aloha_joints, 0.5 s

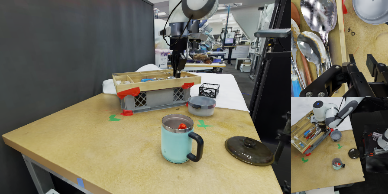R joints -16 25 16 -112 -14 137 -42, 629 -20 183, 4 -5 -100, -75 65 -7, 27. Camera 326 580 313, 60 -72 -34, -78 -63 -4
[-0.286, 0.443, 0.284, -1.947, -0.246, 2.392, -0.729, 0.30]

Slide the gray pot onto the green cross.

[-0.363, 0.241, 0.294, -2.434, -0.143, 2.657, -0.690, 0.30]
